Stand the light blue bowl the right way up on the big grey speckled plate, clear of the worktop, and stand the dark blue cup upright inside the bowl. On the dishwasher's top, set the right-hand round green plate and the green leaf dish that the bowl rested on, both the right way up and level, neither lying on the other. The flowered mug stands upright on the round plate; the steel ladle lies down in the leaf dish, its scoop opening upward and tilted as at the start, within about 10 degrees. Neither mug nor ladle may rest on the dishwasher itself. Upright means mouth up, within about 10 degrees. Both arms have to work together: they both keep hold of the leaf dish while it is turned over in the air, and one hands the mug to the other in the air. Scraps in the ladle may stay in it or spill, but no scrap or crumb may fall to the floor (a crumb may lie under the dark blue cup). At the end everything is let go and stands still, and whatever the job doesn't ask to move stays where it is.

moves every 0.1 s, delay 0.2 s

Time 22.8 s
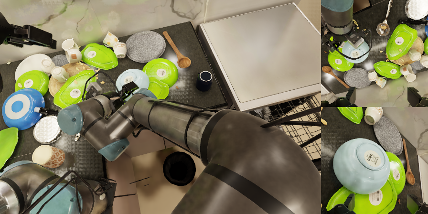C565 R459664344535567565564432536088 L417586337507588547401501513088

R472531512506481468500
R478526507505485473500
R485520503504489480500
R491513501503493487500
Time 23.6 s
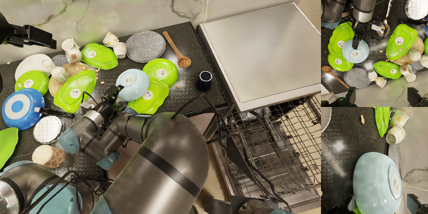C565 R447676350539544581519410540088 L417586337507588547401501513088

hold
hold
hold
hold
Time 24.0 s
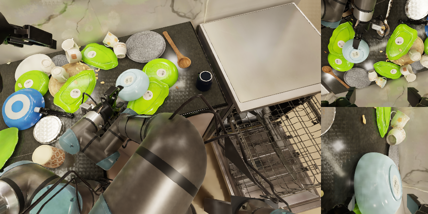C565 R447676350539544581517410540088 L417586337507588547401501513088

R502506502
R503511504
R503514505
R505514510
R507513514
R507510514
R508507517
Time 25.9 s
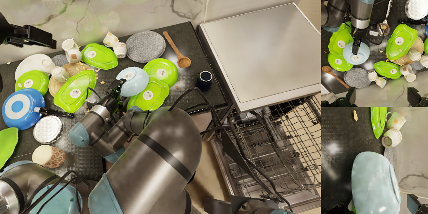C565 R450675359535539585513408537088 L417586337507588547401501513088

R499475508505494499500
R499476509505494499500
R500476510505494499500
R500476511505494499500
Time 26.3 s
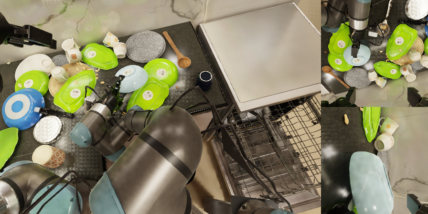C565 R450670361531536588510407534088 L417586337507588547401501513088

R500475512505494499500
R499475512505494499500
R499475512506494499500
R499479510505495499500
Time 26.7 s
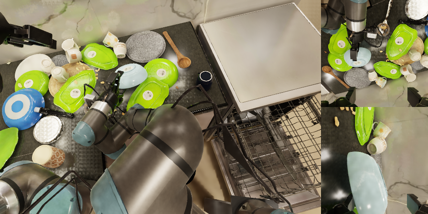C565 R450664363527532591508405531088 L417586337507588547401501513088

R500480511505494499500
R500481512505494499500
R500481514505494499500
R500481515505494500500
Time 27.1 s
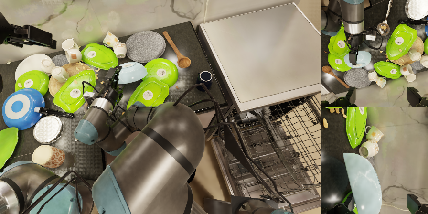C565 R449659365523527593506404527088 L417586337507588547401501513088

R500480516505493500500
R500482514505494500500
R501485513504495500500
R501488512503497500500
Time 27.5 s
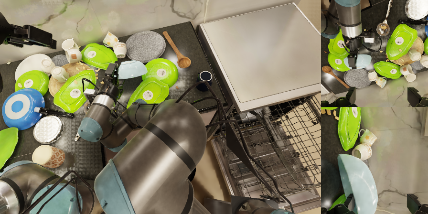C565 R449654369518524596504403523088 L417586337507588547401501513088

R502491511
R502494511
R502496510
R501496509
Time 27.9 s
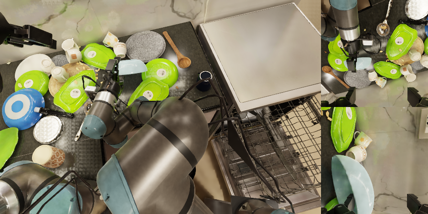C565 R449651372515521597503402521088 L417586337507588547401501513088

R501497508
R501497507
R501498506
R501498506
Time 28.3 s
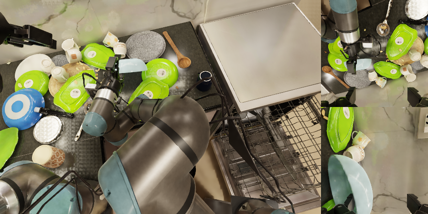C565 R450650374515520597503402520088 L417586337507588547401501513088

R501498506
R501498505
R501498505
R501498505
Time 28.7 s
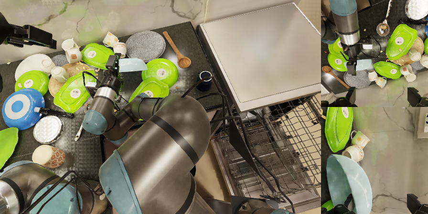C565 R450650375515520597503402520088 L417586337507588547401501513088

R501498505
R501498505
R501498504
R501498504
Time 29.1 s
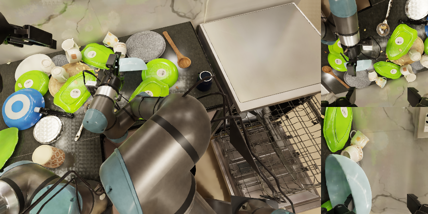C565 R450649376515520597503402520088 L417586337507588547401501513088

R501498504
R501498504
R501498504
R500499503
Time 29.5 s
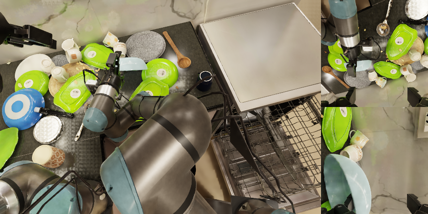C565 R450649377515521597503402520088 L417586337507588547401501513088

R500499502
hold
hold
hold
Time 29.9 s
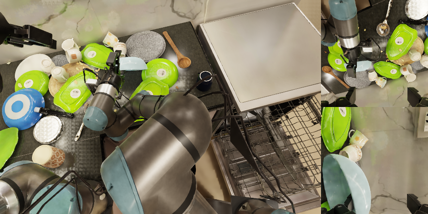C565 R450649378515521597503402520088 L417586337507588547401501513088

hold
R499504500500497500460
R497507501500493500460
R497510502500491500460
R497512502500490500490
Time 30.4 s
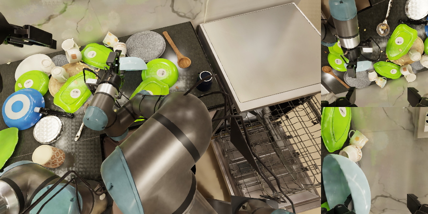C565 R450649378514521597503402520088 L417586337507588547401501513088

R497511501500491500460
R498510501500492500460
R498507500500495499460
R499505500499497499460
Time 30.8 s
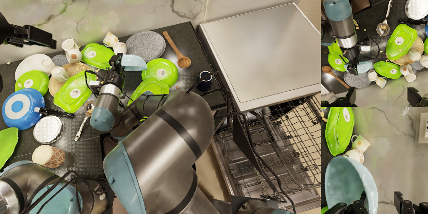C565 R449651378506521598502402520049 L417586337507588547401501513088

R500501505499498499460
R500498511499499500468
R501495515500500500483
R501493518500500500488
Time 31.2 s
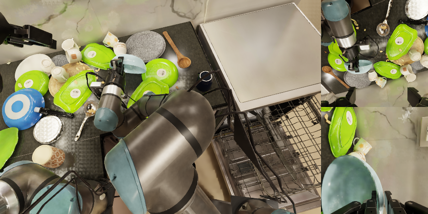C565 R449652379503521598500402521015 L417586337507588547401501513088

R501492520500500500488
R501492519500500500489
R500494516500500500492
R500491513500500500492
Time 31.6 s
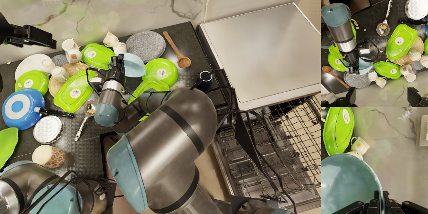C565 R449650383503521598501402521009 L417586337507588547401501513088

R500487510500500500492
R500483508
R500478508
R500475507
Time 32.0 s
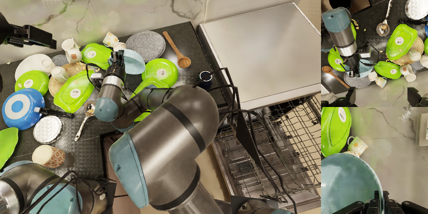C565 R449649386503521598500402521009 L417586337507588547401501513088

R501474507
R501476507
R501481505
R500487503
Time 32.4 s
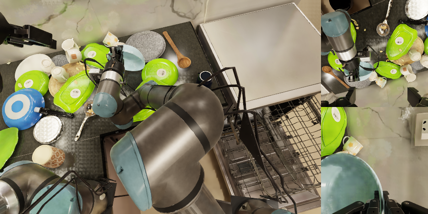C565 R449644388503521598500402521009 L417586337507588547401501513088

R500492502
R500495501
R500497500
R500497500
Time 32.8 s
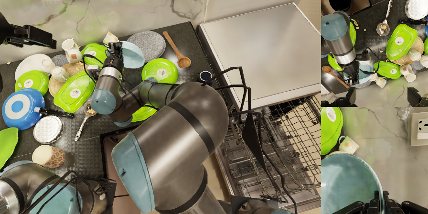C565 R449640389503521598500402521009 L417586337507588547401501513088

R500498500
hold
hold
hold
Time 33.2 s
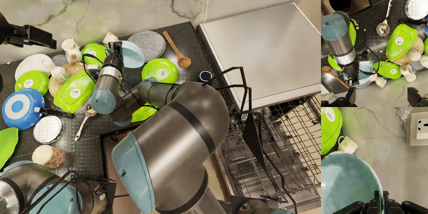C565 R449640389503521598500402521009 L417586337507588547401501513088

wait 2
R501499502499500501492
R503496508496499505492
R506493516492498510492
R511490524487498516492
R518488528481499522492
R525487528476501528492
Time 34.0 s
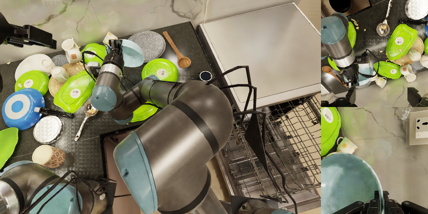C565 R450638391501524597504403524009 L417586337507588547401501513088

R531487524472503533492
R536489516469506535492
R538490507468508536492
R538492498469510534492
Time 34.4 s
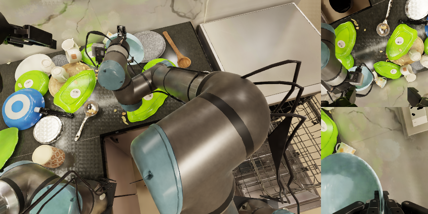C565 R455635398494540591524412540009 L417586337507588547401501513088

R534494492473510529492
R526496490479509522492
R518498492486506515492
R510499494491504509492
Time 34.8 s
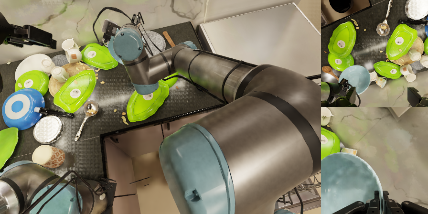C565 R463633399486559580549434557009 L417586337507588547401501513088

R506500497495502504492
R503501498497501502492
R501501499
hold
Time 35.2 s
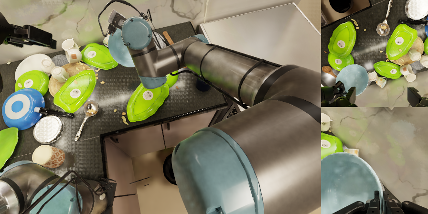C565 R467632398484565575557445561008 L417586337507588547401501513088

hold
hold
R501504503499501501492
R502513512494504505492
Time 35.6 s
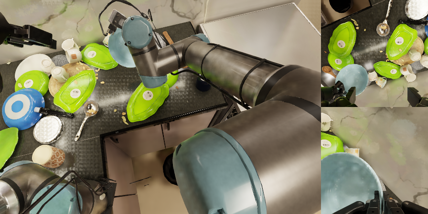C565 R467632397484566574557446561008 L417586337507588547401501513088

R505526525488509510492
R510543539479515517492
R516558550471522523492
R524570557464529528492
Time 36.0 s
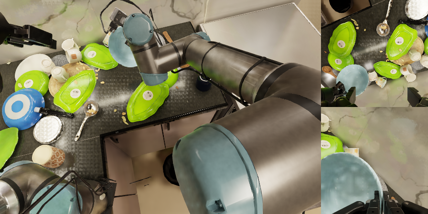C565 R467634400483568571561451562008 L417586337507588547401501513088

R531577559458535531492
R537579557455540533492
R542576551453543532492
R544570544454544530492
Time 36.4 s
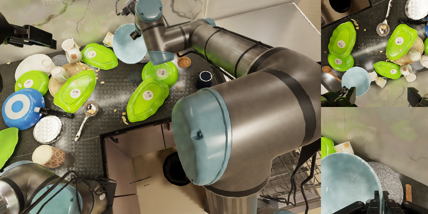C565 R472649413481582554582483555008 L417586337507588547401501513088

R542560535458542527492
R537549527464537522492
R529536518472529516492
R519524511482519510492
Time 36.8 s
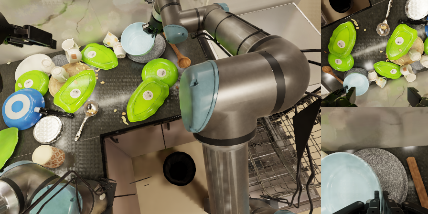C565 R482666424473592529595521522008 L417586337507588547401501513088

R511515506489511505492
R506509503494505503492
R502505502497502501492
R501504501
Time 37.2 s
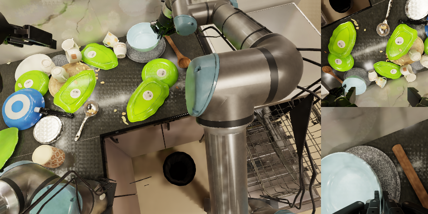C565 R488672428468593518594533499008 L417586337507588547401501513088

R500503501
R500503500
R500502500
hold
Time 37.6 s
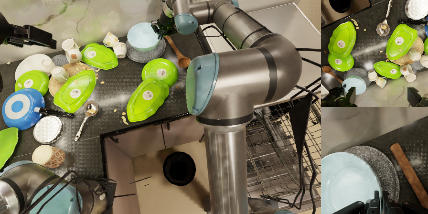C565 R488673428467593516594534497008 L417586337507588547401501513088

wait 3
R500507500
R500522500501499499492
R500530499502498498492
R500527499
